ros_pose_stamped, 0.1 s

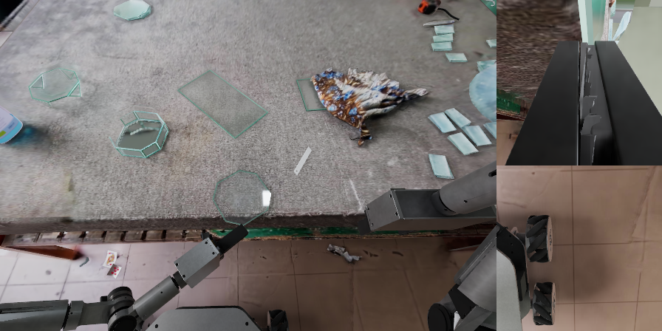R 346 -453 113, 3 -1 -100, -1 -100 1, 72. L 366 -156 4, 61 -78 -13, 8 -10 99, 0. Camera 241 -165 580, 48 -2 -88, -2 -100 1
right_pose: {position: {x: 0.3462, y: -0.4531, z: 0.1132}, orientation: {x: 1.000, y: -0.005, z: 0.014, w: 0.005}}
right_gripper: {position: 0.0717}
left_pose: {position: {x: 0.3665, y: -0.1559, z: 0.0039}, orientation: {x: 0.711, y: 0.246, z: 0.213, w: 0.623}}
left_gripper: {position: 0.0000}

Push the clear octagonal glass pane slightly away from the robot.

right_pose: {position: {x: 0.3463, y: -0.4531, z: 0.1134}, orientation: {x: 1.000, y: -0.005, z: 0.014, w: 0.005}}
left_pose: {position: {x: 0.3699, y: -0.1558, z: 0.0045}, orientation: {x: 0.710, y: 0.246, z: 0.216, w: 0.624}}
